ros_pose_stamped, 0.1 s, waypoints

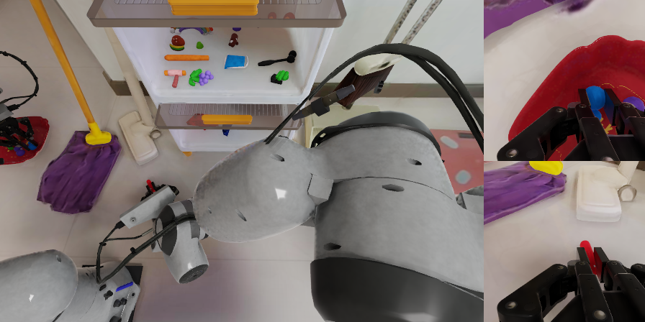R 290 306 36, 71 57 -41, 62 -78 0, 15. L 452 793 23, -19 -18 -97, -69 72 1, 24. Camera 66 3 711, 43 1 -90, 2 -100 -1
right_pose: {position: {x: 0.2902, y: 0.3056, z: 0.0362}, orientation: {x: -0.792, y: -0.275, z: -0.514, w: 0.181}}
right_gripper: {position: 0.0147}
left_pose: {position: {x: 0.4518, y: 0.7926, z: 0.0230}, orientation: {x: 0.370, y: -0.920, z: 0.046, w: 0.122}}
left_gripper: {position: 0.0239}

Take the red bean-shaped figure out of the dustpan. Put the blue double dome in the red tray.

right_pose: {position: {x: 0.2880, y: 0.3130, z: 0.0194}, orientation: {x: -0.795, y: -0.281, z: -0.508, w: 0.178}}
right_gripper: {position: 0.0000}
left_pose: {position: {x: 0.4587, y: 0.8001, z: 0.0169}, orientation: {x: 0.356, y: -0.926, z: 0.042, w: 0.116}}
left_gripper: {position: 0.0001}
